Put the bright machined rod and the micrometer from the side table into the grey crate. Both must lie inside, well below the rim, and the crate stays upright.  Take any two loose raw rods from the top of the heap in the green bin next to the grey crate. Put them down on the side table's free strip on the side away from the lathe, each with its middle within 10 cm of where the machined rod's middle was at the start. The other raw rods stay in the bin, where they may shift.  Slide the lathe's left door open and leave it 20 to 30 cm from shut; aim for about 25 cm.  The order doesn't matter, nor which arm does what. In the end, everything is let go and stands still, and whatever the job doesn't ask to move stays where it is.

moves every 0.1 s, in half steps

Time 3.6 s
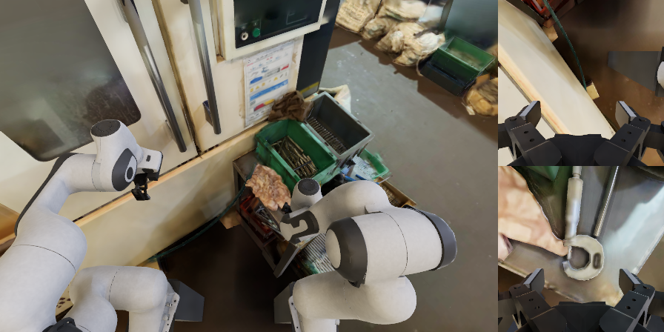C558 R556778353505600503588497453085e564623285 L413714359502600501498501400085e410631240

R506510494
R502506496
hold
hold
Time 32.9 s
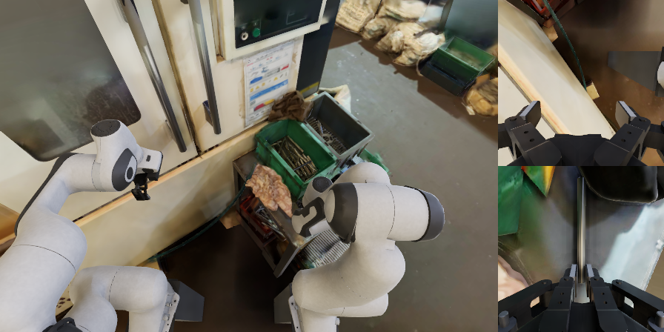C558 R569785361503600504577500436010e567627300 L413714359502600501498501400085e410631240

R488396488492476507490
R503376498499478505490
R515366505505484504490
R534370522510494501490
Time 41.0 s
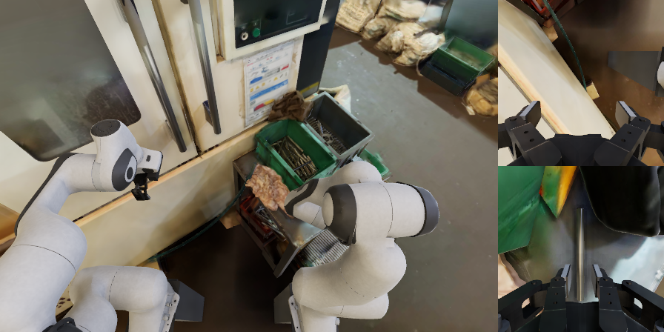C558 R573784366497599513583510444025e566628303 L413714359502600501498501400085e410631240

R502520511
R502518511
R503518510
R502518508
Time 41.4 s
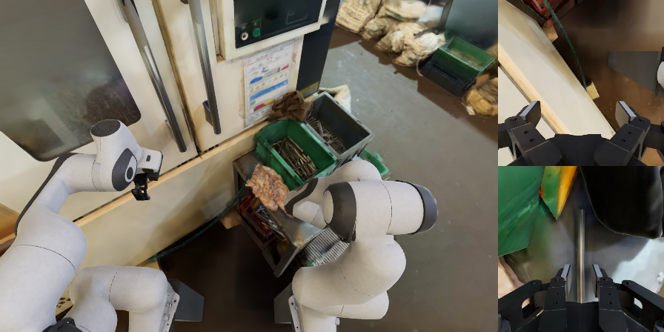C558 R573785367497599514582510444025e567629305 L413714359502600501498501400085e410631240

R501514506497498499475
R500510504497498499475
R501502502500498500477
R500498500500498500491
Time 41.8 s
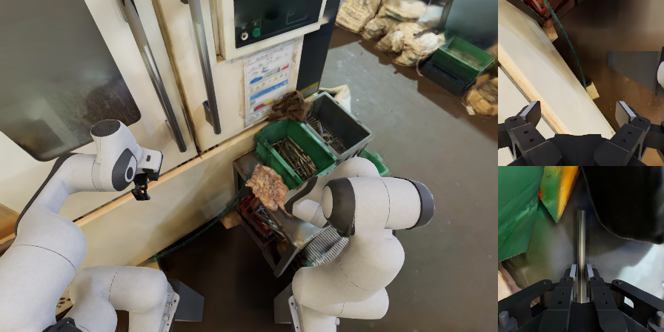C558 R574787368497599513583510444010e567630308 L413714359502600501498501400085e410631240

R500498496500500500491
R500498496500500500491
R500498496
R500498496
R500498496
R500498496
R500498496
R500498496
R500498496
R500498496
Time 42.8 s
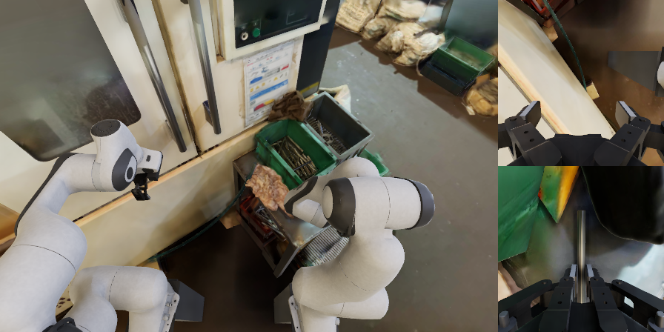C558 R574787368497599513583510445010e567630308 L413714359502600501498501400085e410631240

R500498496
R500498496
R500498496
R501498497
R501498497
R501498497
R501498497
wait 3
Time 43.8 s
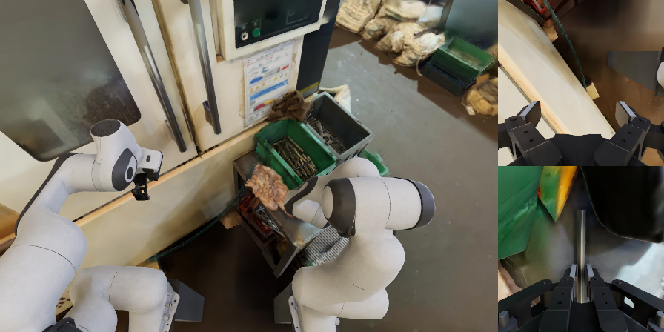C558 R574787368497599513583509445010e568630307 L413714359502600501498501400085e410631240

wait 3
R498480501506492506491
R494462501511484514491
R501430509518480522491e509468418
R511400519523478526491e461460388
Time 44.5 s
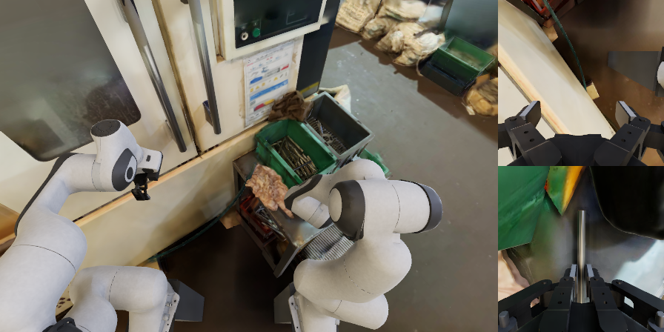C558 R573785366492599515585515449010e569628304 L413714359502600501498501400085e410631240

R530372535524484525491e413458366
R540348555526490524491e375462358
R529368560524494516491e386474387
R545368568519506505491
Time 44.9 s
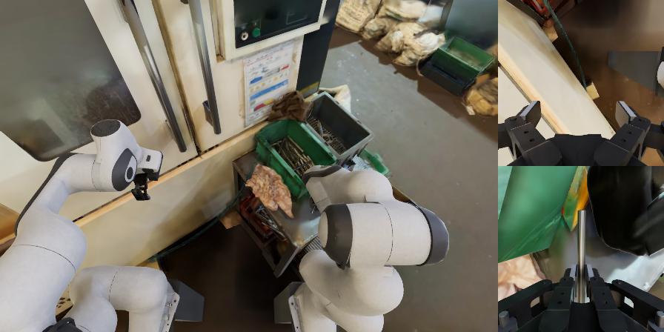C558 R579769370481595523585528456010e561624289 L413714359502600501498501400085e410631240

R552376571513514499491
R558378586507522496491
R570378598501530495491
R579380609498534492491
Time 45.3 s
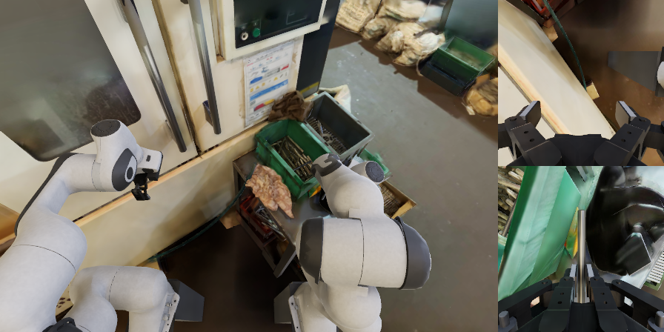C558 R588755378487595528583526450010e550624282 L413714359502600501498501400085e410631240

R580386615495536491491
R568406611493532492491
R555422604492528495491
R545436599492526498491
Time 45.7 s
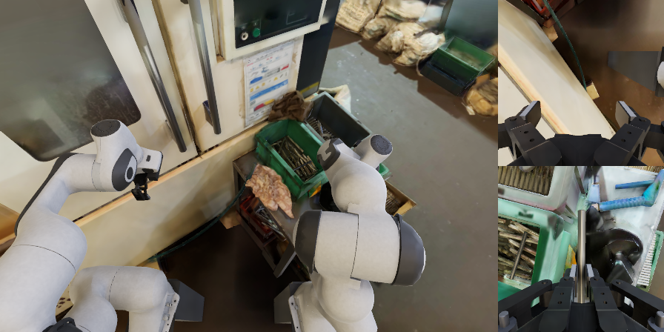C558 R601740392501597526575517436010e550624285 L413714359502600501498501400085e410631240

R529456583494520501491
R528462590496518505491
R530464596494516506491e632500538
R534462608494518506491
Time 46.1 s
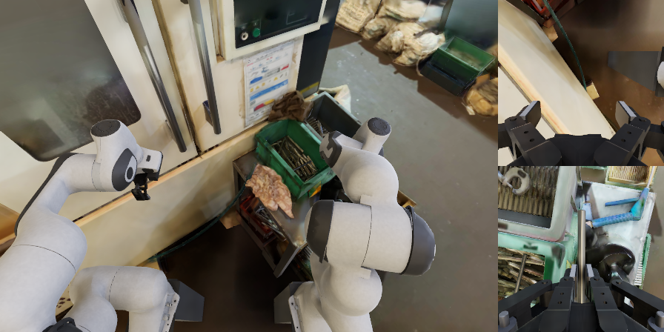C558 R606736399507597521571510430010e555624289 L413714359502600501498501400085e410631240

R526466598498516508491
R526474606497516511491
R530480608494518510491
R531482619493520509491
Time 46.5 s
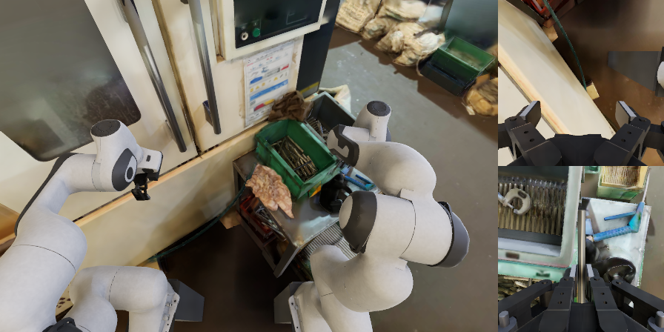C558 R611732409510598517566506425010e573625293 L413714359502600501498501400085e410631240

R522486603496516509491
R523500605494516510491
R528512605492518507491
R529516611490520503491
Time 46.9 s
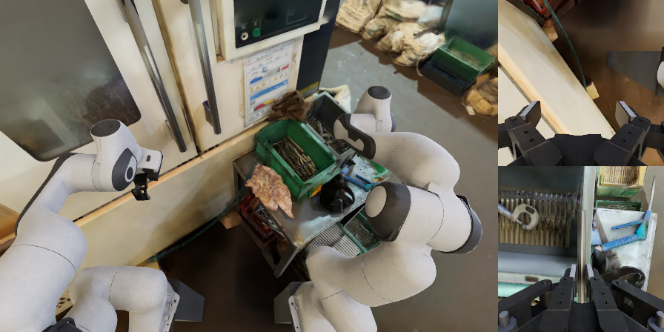C558 R613731421509599513562504422010e589631300 L413714359502600501498501400085e410631240

R525530616489522502491
R523546617489522502491
R523554609491522501491
R519570598491520501491
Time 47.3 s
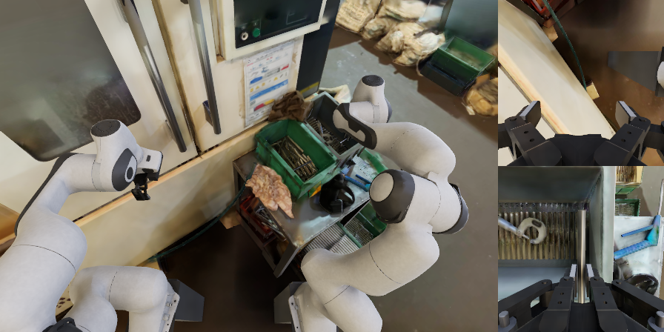C558 R615734434510599507556500417010e597640313 L413714359502600501498501400085e410631240

R517582590493520500491
R514586582495520499491
R510594571496520498491
R505598560496520498491
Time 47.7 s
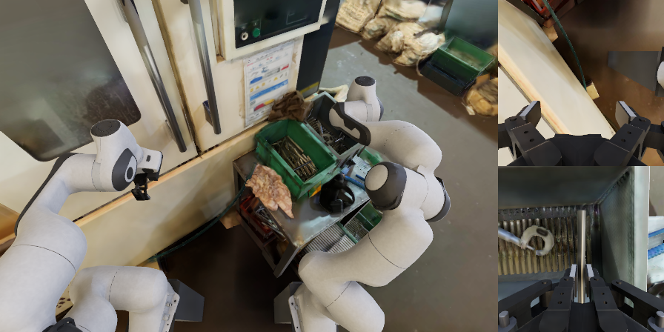C558 R615747444509600504551499414010e601652325 L413714359502600501498501400085e410631240

R503602552496520498491
R507578543498516497491
R508578537500514496491e494556548
R509576534502514496491e493550539
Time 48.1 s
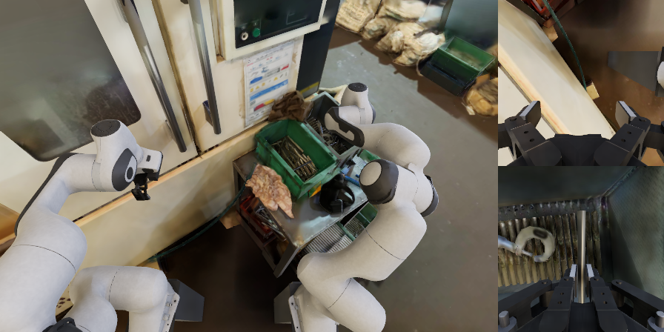C558 R613759447508600501547497412010e602660331 L413714359502600501498501400085e410631240

R509576530504514495491
R505572527505514497491
R504552526505512497491
R507546524505510497491
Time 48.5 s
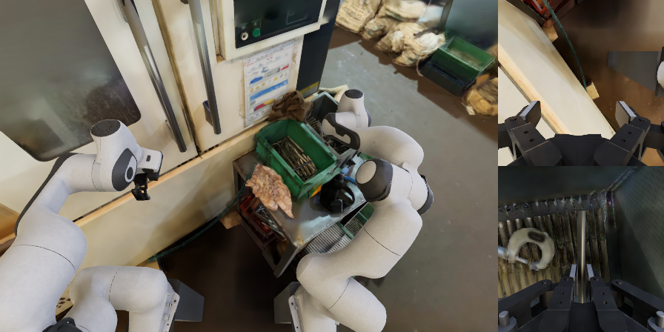C558 R613767448508600501545498411010e601663333 L413714359502600501498501400085e410631240

R510540520505510497491
R510538520507510496491
R510538517506510494491
R509538515504508495491
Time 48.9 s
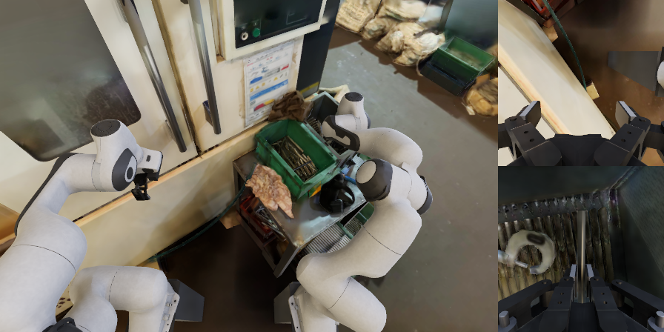C558 R613770448507600503544500410010e602665334 L413714359502600501498501400085e410631240

R507538512504508495491
R507536512504508495491
R507534512504508495491
R506532510503508493491
